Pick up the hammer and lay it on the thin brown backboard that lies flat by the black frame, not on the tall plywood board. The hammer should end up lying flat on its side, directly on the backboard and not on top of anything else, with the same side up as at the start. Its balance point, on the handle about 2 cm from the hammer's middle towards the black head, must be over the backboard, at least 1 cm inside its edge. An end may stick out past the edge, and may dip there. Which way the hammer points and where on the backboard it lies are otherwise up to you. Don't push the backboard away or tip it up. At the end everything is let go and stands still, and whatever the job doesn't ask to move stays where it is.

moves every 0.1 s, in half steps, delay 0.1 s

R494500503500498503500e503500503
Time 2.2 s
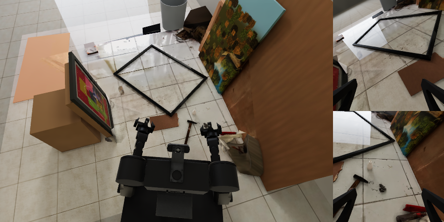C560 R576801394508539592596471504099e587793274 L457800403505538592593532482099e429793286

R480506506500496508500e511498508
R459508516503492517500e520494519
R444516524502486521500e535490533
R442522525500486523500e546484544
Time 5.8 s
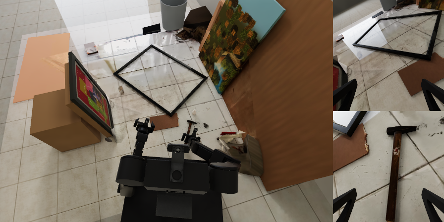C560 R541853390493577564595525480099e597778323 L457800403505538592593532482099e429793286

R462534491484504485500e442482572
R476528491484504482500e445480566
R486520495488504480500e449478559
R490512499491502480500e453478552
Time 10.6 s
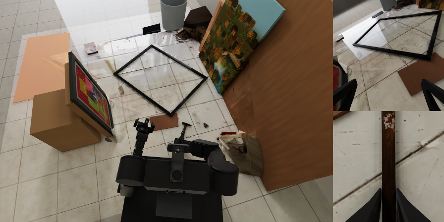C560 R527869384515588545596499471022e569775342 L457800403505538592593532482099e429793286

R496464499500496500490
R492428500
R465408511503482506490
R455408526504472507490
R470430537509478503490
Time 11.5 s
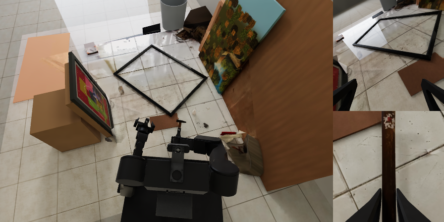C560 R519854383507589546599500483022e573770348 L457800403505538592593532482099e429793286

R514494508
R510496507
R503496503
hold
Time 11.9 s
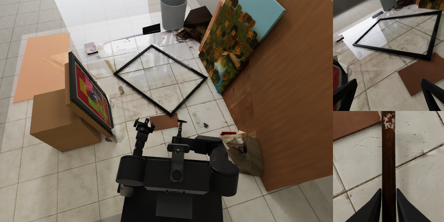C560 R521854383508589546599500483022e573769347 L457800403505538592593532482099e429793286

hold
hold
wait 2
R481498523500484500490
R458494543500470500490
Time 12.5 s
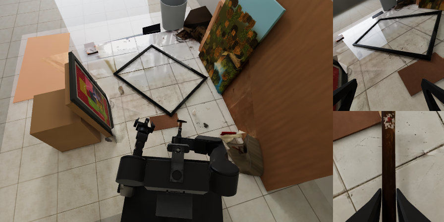C560 R519855382505589545599501487022e573768349 L457800403505538592593532482099e429793286

R473486549504478496490
R464478557506478497490
R453488546503468500490
R449490548504460499490
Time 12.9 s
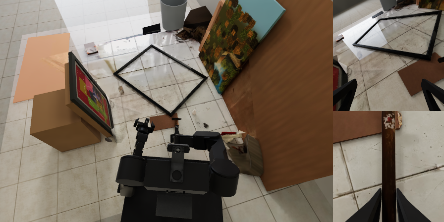C560 R515854389498589545600501503022e569762354 L457800403505538592593532482099e429793286

R453486555504462499490
R457488559506464497490
R457492559506464497490
R457510556506464497490
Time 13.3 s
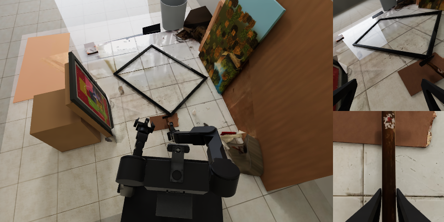C560 R506854396485589543595502531022e562756359 L457800403505538592593532482099e429793286

R461522554506466497490
R481516543504482496490e462512491
R496522530504496496490e476526482
R495530514
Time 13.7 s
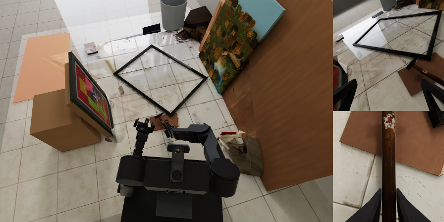C560 R500856405477588541586499551022e553756360 L457800403505538592593532482099e429793286

R496542499499502499490
R483530497
R480516506501498501490
R485512507
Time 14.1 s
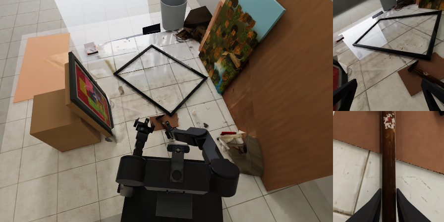C560 R501864403477589540587501550022e550760356 L457800403505538592593532482099e429793286

R492510511
R490512507501498499490e481516485
R485510505e478516485
R481514493496504504490
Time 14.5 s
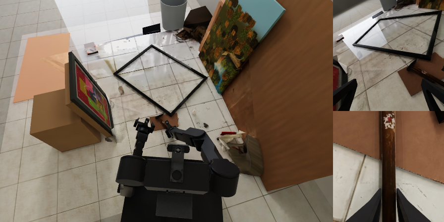C560 R502865407477588541585497553022e547762355 L457800403505538592593532482099e429793286

R482506496
R482498502
R483498497
R482498496
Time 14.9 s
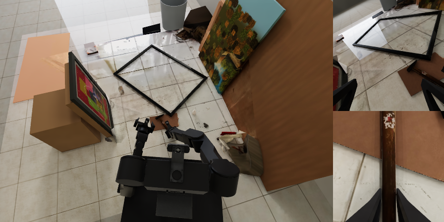C560 R501867407477588541585498552022e546763353 L457800403505538592593532482099e429793286

R482498496
R482498496
R484498496
R490500496
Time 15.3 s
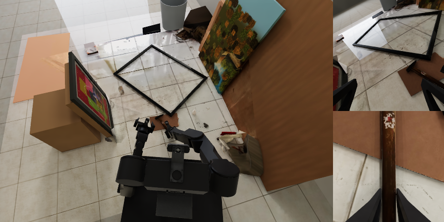C560 R500867406477588541585498552022e545763353 L457800403505538592593532482099e429793286

R497498500
hold
hold
R500500503501502501531
R500500500501502501531
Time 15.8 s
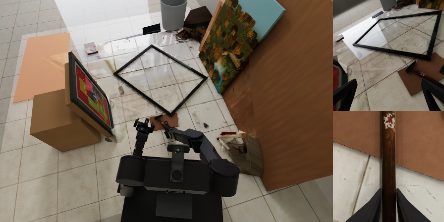C560 R499867406476588541585499552023e544763353 L457800403505538592593532482099e429793286

R500500500500500500527
R500502497499498499508
hold
hold
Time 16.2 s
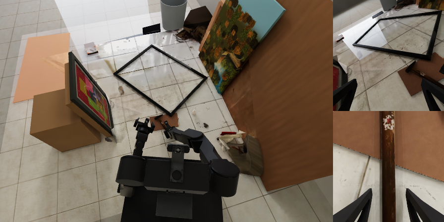C560 R499867406476588541586499552051e545763353 L457800403505538592593532482099e429793286

hold
R504452496
R507406490
R501370484499494507500
R508352497502496507500
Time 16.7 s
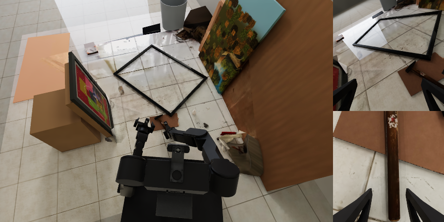C560 R500859403479589540586498550051e552760357 L457800403505538592593532482099e429793286

R497402492499496507500
R484460485499494507500
R494498489
R501506487
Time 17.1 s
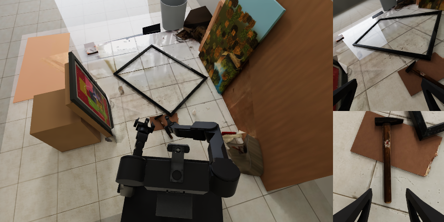C560 R500842405476588542586499551051e565750363 L457800403505538592593532482099e429793286

R503506491
R504506493
R506504494
R503502494
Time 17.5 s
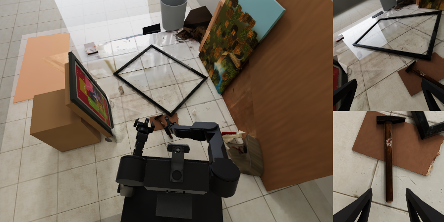C560 R500843404476588541586499552051e565750363 L457800403505538592593532482099e429793286

hold
R507502501
R507502501
R507502501
R504502501
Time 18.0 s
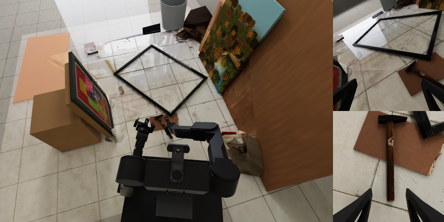C560 R500843404476588541586500552051e565751363 L457800403505538592593532482099e429793286

R504502501
hold
hold
hold
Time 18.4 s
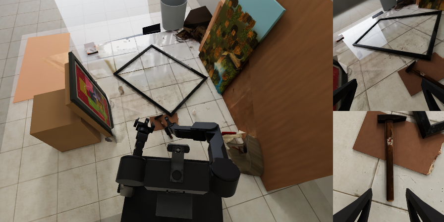C560 R500843404476588541586500552051e565751363 L457800403505538592593532482099e429793286

hold
hold
hold
hold
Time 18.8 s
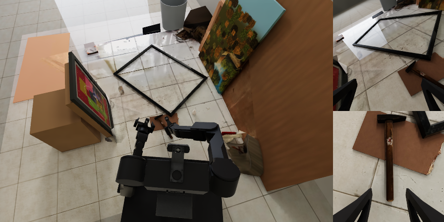C560 R500843404476588541586500552051e565751363 L457800403505538592593532482099e429793286

hold
hold
hold
hold
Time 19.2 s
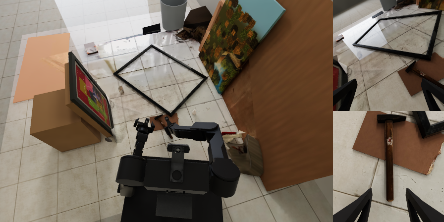C560 R500843404476588541586500552051e565751363 L457800403505538592593532482099e429793286

done
